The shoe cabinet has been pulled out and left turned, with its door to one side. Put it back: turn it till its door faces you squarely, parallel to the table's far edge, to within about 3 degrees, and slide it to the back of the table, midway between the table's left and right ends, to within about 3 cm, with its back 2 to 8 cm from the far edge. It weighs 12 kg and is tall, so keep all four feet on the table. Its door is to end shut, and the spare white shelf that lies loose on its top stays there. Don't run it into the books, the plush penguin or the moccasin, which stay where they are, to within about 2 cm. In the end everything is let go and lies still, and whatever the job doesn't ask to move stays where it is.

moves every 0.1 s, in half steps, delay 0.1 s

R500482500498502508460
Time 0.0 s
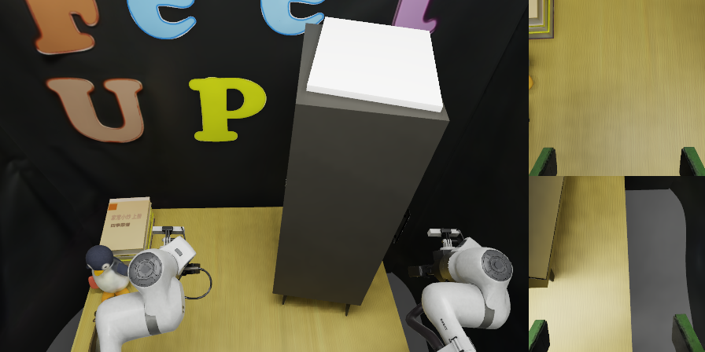C546 R633755401499588547600499505091e625711251 L446749395499586551600499504091e469711245

R498466500497504516460
R495432503492508529460
R493404507490512541460
R484374517486514548460
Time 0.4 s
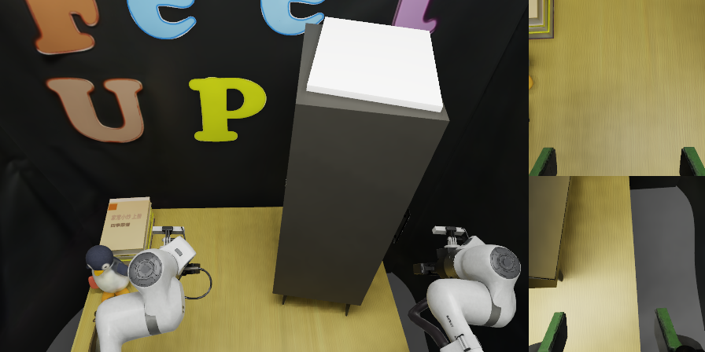C546 R633749400492588546600509501059e626710253 L446749395499586551600499504091e469711245

R478356528485514552460
R468348538483512554460
R464346548481512553461
R456350555482512551470
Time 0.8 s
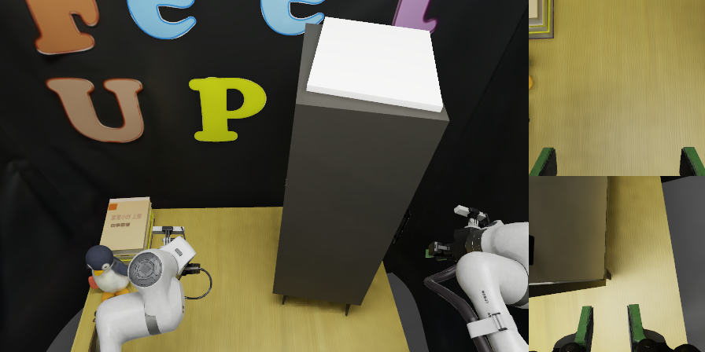C546 R630728403472585544594535493020e630703260 L446749395499586551600499504091e469711245

R451354560482512551480
R441364562482512551490
R435372560482512551500
R432392554482512551500
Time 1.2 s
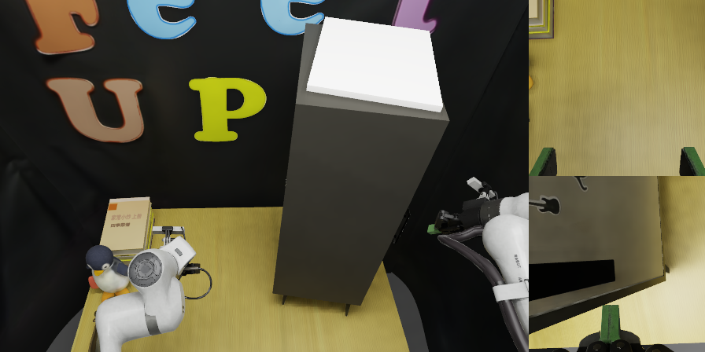C546 R620706412451577541578560482000e634695272 L446749395499586551600499504091e469711245

R431408547482514551500
R438434535482512549500
R446450524484512548500
R456466514489508536500
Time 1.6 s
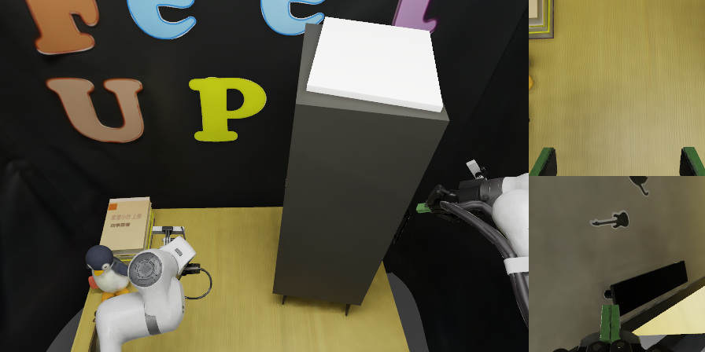C546 R612697417437567539562573474000e635692279 L446749395499586551600499504091e469711245

R464474509493506525500
R466480505497504516500
R466486505498502510500
R473490505499502506500
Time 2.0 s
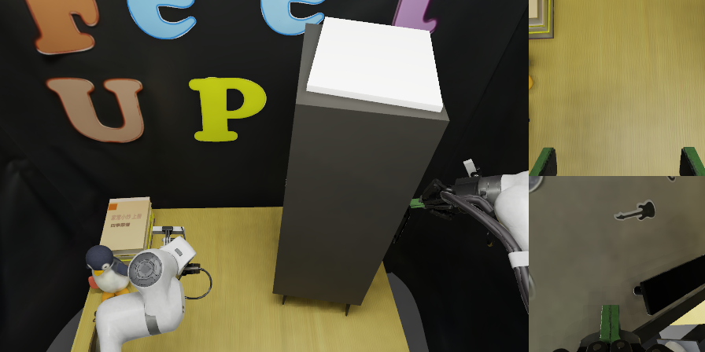C546 R607695418432563539555578470000e635691280 L446749395499586551600499504091e469711245

R475492505
R475494505
R479494504
R479494504
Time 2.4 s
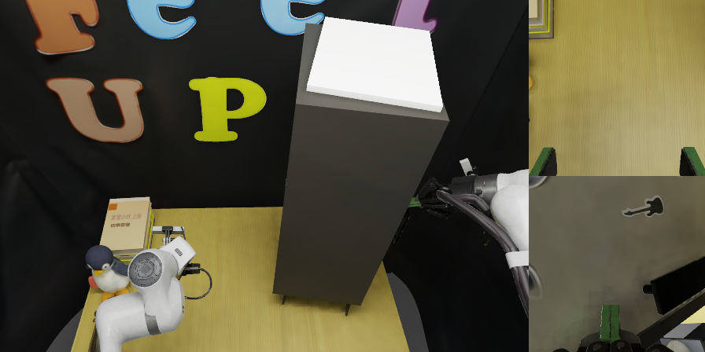C546 R605695419432563538555578470000e635691280 L446749395499586551600499504091e469711245

R477494504
R477496504
R477496504
R479496504
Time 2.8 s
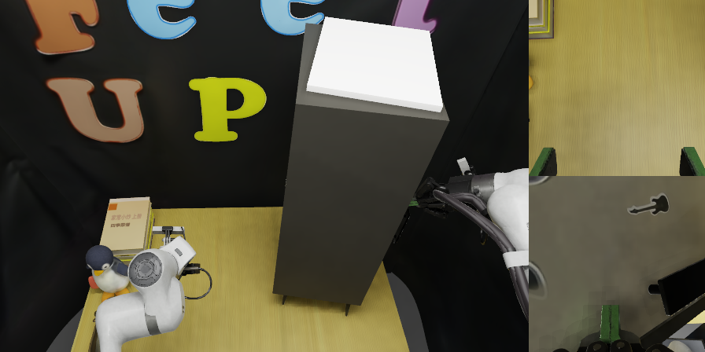C546 R603695419432563538555578470000e635691280 L446749395499586551600499504091e469711245

R481496504
R483496503
R485496503
R485496501
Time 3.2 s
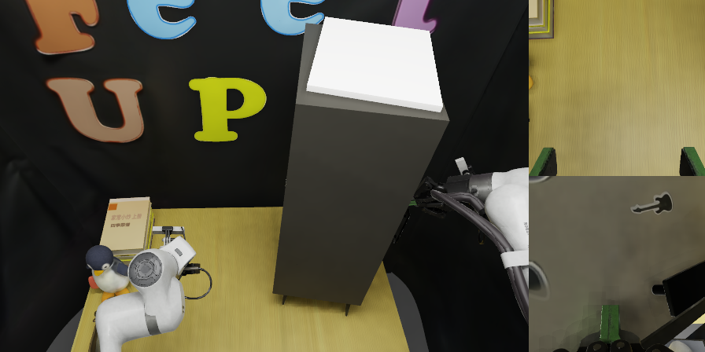C546 R603694419432563539555578470000e635691280 L446749395499586551600499504091e469711245

R485496501
R485496501
R485498501
R486498499
R486498499
R484498497
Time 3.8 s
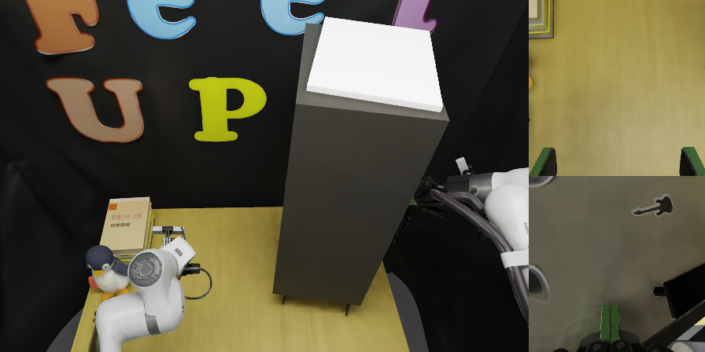C546 R603694420432562539554578469000e635691280 L446749395499586551600499504091e469711245

R484498497
R484498497
R484498497
R484498497
R475498495499494504500
R465498493499492506500
R453496491497490505500
R439496488496488507500
R436494485496486507500
R430494484496486507500
R428494484496486507500
R426494481496488507500
R424494481496488507500
R421494478496488507500
R419494478496488507500
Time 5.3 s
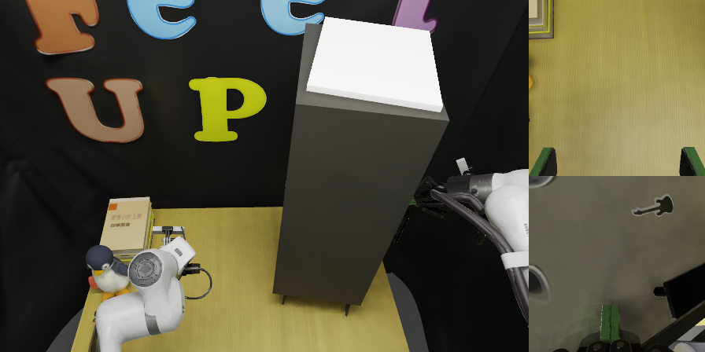C546 R603694420432562540553579469000e635691280 L446749395499586551600499504091e469711245

R415494475496490507500
R415494475496490507500
R417496475497492505500
R419496478497492505500
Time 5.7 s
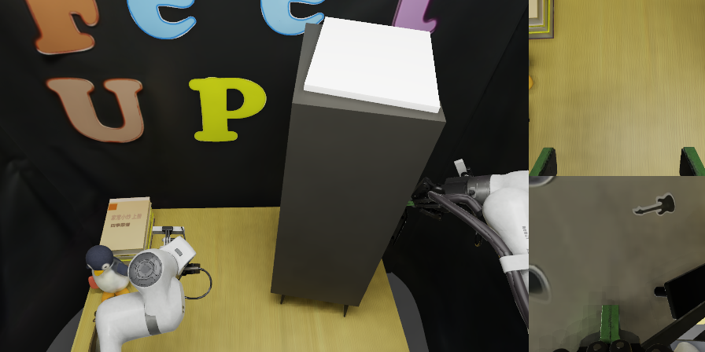C546 R600694418432561540553579469000e635692278 L446749395499586551600499504091e469711245

R421496478497492505500
R422496480497492505500
R424496481497494505500
R424496481497494504500
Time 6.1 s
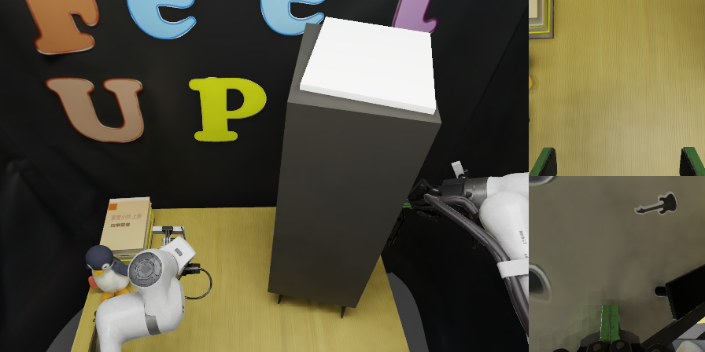C546 R598694417432561540552579468000e635693277 L446749395499586551600499504091e469711245

R426496483497494504500
R426496483497494504500
R428498484497494504500
R429498486499496504500
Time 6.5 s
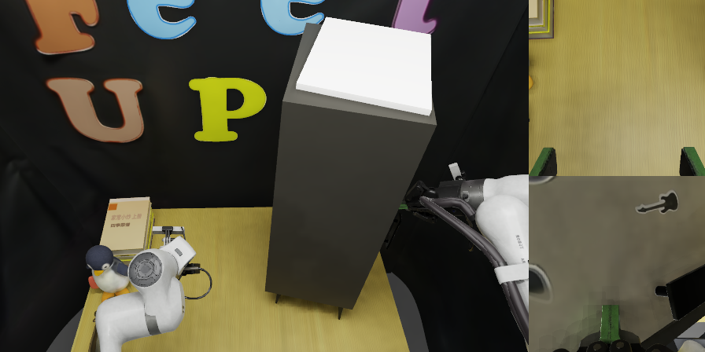C546 R595694415432561541552579468000e635693275 L446749395499586551600499504091e469711245

R431498486
R431498486
R433498489497496504500
R433498489
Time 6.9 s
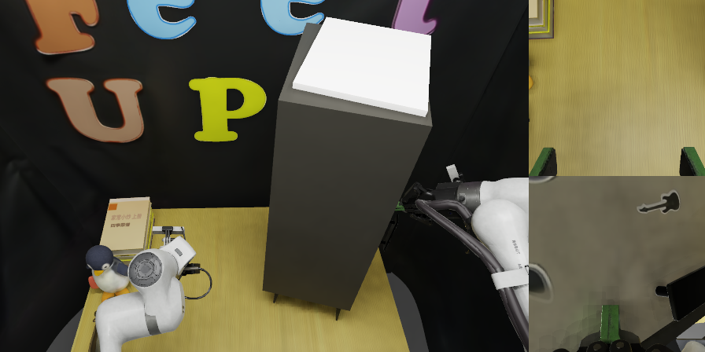C546 R593694414432561542551579467000e635694273 L446749395499586551600499504091e469711245

R433498489
R431498488498496502500
R433498489
R433498489498498502500
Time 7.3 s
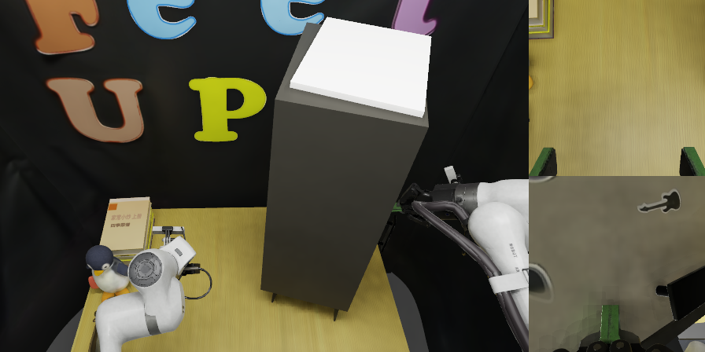C546 R591694413433561542551579467000e634695272 L446749395499586551600499504091e469711245

R435500489
R435500489
R436500491500498502500
R436500491
